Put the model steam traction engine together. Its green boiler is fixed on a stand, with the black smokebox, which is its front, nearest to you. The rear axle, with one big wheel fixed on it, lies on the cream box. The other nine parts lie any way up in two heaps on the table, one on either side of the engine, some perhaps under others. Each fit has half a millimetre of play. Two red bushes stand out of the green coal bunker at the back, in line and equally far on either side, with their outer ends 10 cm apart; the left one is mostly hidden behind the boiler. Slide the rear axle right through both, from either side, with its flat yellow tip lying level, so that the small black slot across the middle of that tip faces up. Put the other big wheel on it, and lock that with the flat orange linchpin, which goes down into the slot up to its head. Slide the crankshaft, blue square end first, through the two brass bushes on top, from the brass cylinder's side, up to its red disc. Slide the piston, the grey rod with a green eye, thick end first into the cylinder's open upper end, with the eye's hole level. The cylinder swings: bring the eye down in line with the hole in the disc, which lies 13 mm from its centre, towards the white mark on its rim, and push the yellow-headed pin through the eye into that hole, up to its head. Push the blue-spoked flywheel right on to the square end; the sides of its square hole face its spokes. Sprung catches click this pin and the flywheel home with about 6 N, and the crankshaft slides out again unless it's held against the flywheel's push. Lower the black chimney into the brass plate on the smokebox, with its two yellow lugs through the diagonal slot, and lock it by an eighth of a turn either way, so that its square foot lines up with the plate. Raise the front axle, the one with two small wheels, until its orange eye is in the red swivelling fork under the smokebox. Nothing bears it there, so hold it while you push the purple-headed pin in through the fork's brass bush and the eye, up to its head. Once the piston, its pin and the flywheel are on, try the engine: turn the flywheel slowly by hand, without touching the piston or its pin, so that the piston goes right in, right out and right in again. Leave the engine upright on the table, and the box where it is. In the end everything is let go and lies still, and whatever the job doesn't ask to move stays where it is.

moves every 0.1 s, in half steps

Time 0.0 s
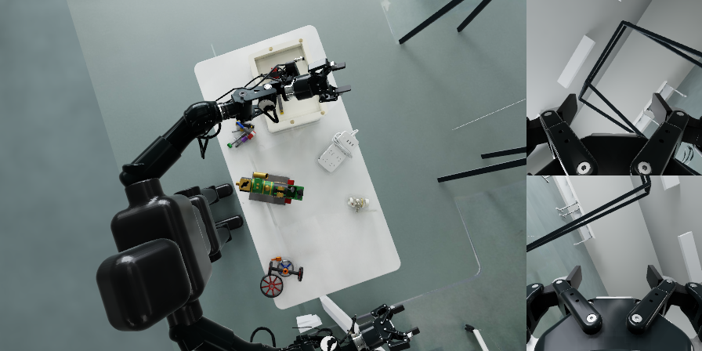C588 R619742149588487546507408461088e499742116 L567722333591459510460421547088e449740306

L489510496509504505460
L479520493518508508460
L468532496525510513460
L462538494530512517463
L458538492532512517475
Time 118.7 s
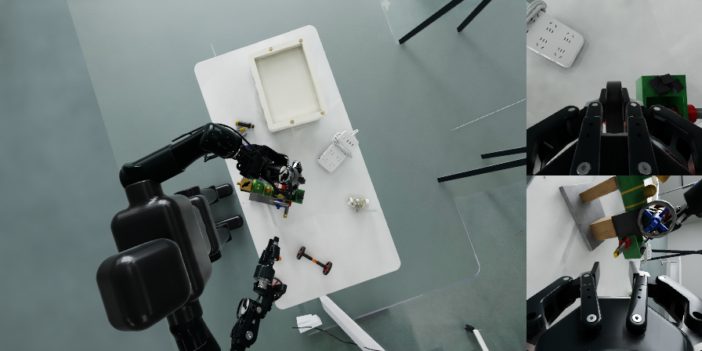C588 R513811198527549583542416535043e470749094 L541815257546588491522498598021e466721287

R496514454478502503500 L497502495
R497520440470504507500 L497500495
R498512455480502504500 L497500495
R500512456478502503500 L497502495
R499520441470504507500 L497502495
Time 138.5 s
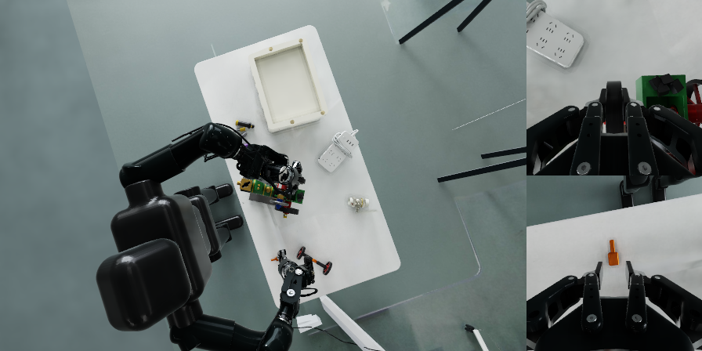C588 R518839171480598499484498599035e509728136 L541815257546588491522498598021e466721287

R498512499496492499500 L497502495
R500514500e506490532 L497502495
R499518497e507488536 L497502495
R507510504499498497500 L497502495
R506510506 L497502495
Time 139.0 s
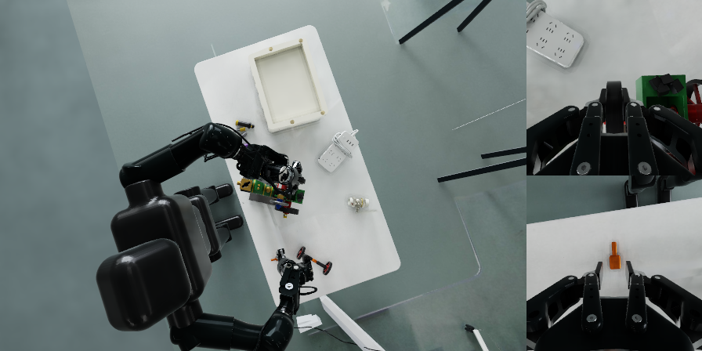C588 R518843171481598497482499598035e510727141 L541815257546588491522498598021e466721287

R502514501 L497502495
R501514498498498499500e503500522 L497502495
R500508500e501494522 L497502495
R504500506 L497502495
R505498504 L497502495
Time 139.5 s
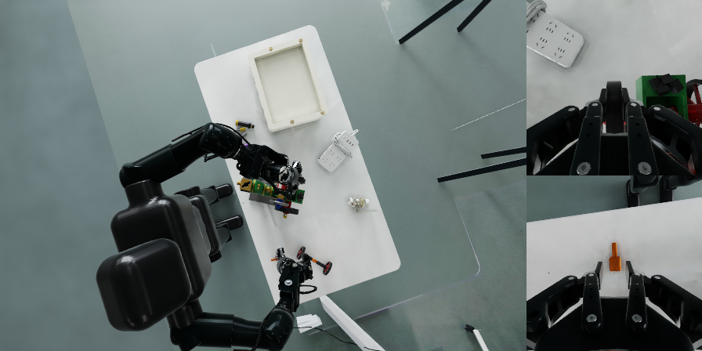C588 R518845170481598496481500598035e510728144 L541815257546588491522498598021e466721287

R504498501 L497502495
L497502495
L497502495
L497502495
L497502495
L497502495
L497502495
R500506500500496500500 L497502495
R500512500501490498500 L497502495
R496514499500490500500 L497502495
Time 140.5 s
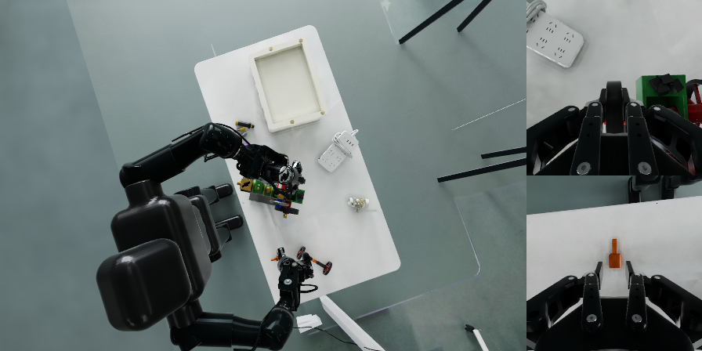C588 R519846171483598496478500597035e510728145 L541815257546588491522498598021e466721287

R494514500 L497502495
R496516499 L497502495
R496514499 L497502495
R496514499e499506515 L497502495
R496516499e499508515 L497502495
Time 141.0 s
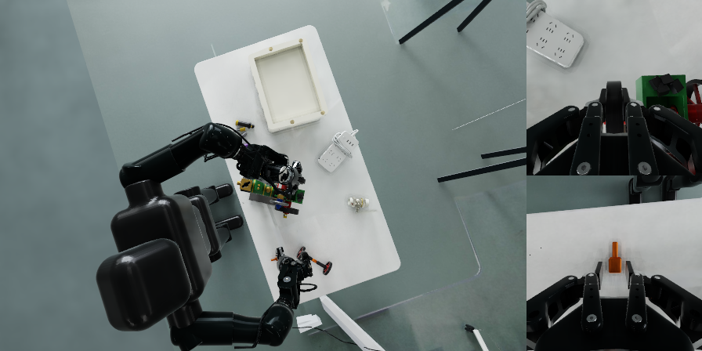C588 R518849171482598495476500597035e510731147 L541815257546588491522498598021e466721287

R500512500 L497502495
R498510499 L497502495
R496510499 L497502495
R498508499 L497502495
R498504499 L497502495
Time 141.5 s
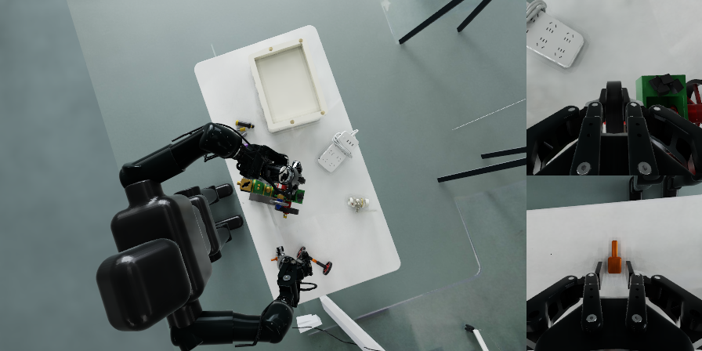C588 R519851171482598495476500597035e510733148 L541815257546588491522498598021e466721287

R496502499500498500465 L497502495
R496502499500498500465 L497502495
R496502499499500502479 L497502495
R496500499499500502482 L497502495
R498502499500500500482 L497502495
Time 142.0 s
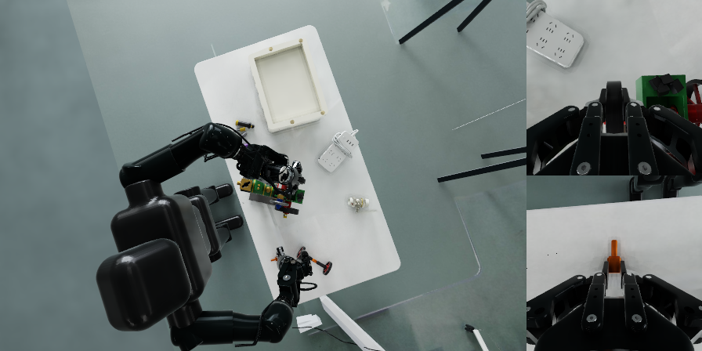C588 R519851171482598495475500597018e510732148 L541815257546588491522498598021e466721287

R498500499500500500482 L497502495
R500500500 L497502495
L497502495
L497502495
L497502495
R500472500 L497502495
R500446500 L497502495
R509440511512494489490 L497502495
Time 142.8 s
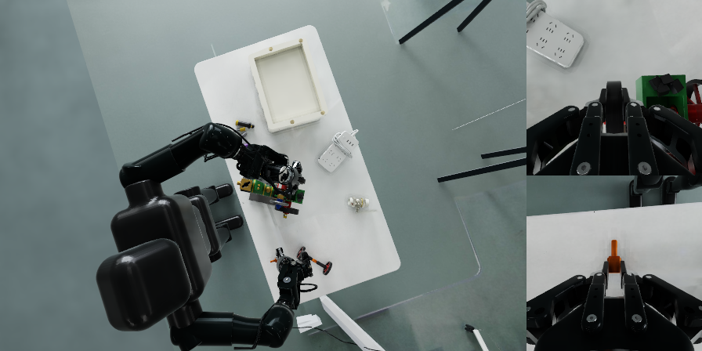C588 R518845171483598496474499597018e510727146 L541815257546588491522498598021e466721287

R510450520524486479490 L497502495
R504456527527486477490 L497502495
R505460529526486479490 L497502495
R506462534526486479490 L497502495
R505464535526486479490 L497502495
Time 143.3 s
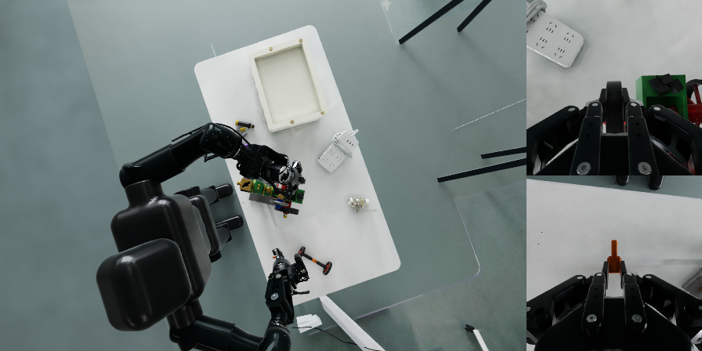C588 R520835179502598518459485590018e508718134 L541815257546588491522498598021e466721287

R504466537526486479490 L497502495
R505470535526486479490 L497502495
R505470535526484479490 L497502495
R503472535526486479490 L497502495
R501474534525486481490 L497502495
